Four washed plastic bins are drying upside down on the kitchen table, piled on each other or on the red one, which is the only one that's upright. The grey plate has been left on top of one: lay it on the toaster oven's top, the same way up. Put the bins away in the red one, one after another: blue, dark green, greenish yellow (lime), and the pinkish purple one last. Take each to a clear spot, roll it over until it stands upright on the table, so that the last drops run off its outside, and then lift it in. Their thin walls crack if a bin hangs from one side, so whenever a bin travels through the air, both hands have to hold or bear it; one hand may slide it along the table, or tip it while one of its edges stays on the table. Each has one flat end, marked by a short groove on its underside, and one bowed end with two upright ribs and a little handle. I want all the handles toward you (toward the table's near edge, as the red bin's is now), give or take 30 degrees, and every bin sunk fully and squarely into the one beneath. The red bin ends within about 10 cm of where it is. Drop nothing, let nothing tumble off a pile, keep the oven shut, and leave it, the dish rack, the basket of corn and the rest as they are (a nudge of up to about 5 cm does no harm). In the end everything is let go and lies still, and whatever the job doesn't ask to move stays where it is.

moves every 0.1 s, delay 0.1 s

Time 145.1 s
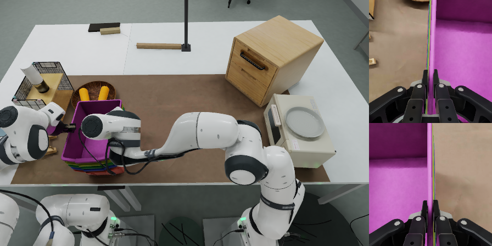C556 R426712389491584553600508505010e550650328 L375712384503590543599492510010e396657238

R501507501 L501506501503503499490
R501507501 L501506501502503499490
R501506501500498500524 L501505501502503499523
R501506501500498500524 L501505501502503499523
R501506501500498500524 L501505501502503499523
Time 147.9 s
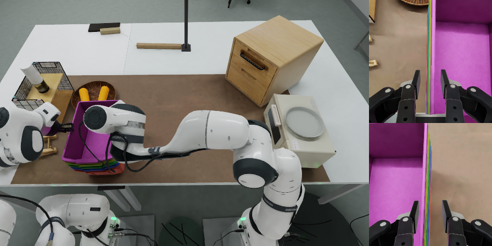C556 R434698387489587548599508508034e557644324 L373704382506590544599490507033e395658237

R557459512489499497506 L483449504487503502506
R560464512489499496536 L477452509484502503535
R562468511489499496531 L474454514483502504530
R561474510489498497540 L473457517482501504540
R561478510489498498535 L472459519482501504534
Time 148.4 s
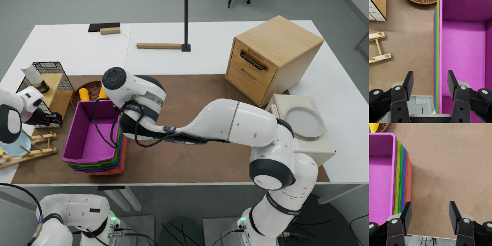C556 R455682391493594533599505509066e568638321 L366687381505594532600493506065e393651246

R553484510491499499522 L475466518484501503523
R545488509493500500509 L478471517486500503511
R528495505496500500500 L485481513490500502500
R516500503 L491488510493500501500
R507504501 L496493507495501501500
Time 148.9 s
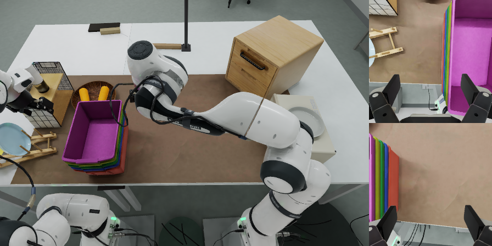C556 R469676394492597524599505510088e575635318 L359679384502598521600496507087e392641259

R504505502 L499495504496501500500
R503504503 L500495503
R503503503 L501496503
R502502503 L501497504
R501501503 L501498504
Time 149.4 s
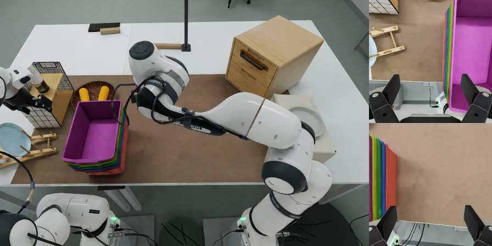C556 R470677394493597523599505509088e576634317 L358677385502598518600496506087e392640262

R500500502 L500499502
R498499501
R498499501
R498500501
hold
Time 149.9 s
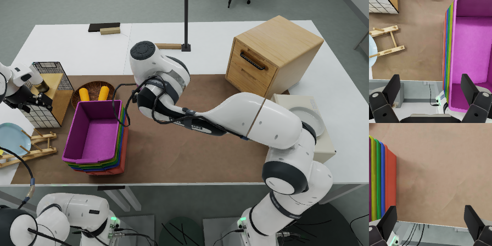C556 R471677394493597524599505509088e576634317 L358677386502599516600497506087e392639264

hold
hold
hold
hold
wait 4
L501502499
